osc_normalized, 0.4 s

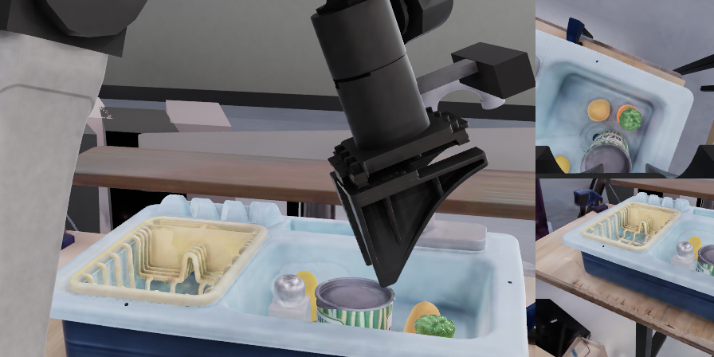R 333 -167 122, 10 -34 -93, -93 -37 3, 45. Camera -256 -242 356, 93 26 -28, 27 -96 0

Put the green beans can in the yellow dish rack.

[0.000, 0.097, 0.003, 0.003, -0.003, 0.181, -0.31]
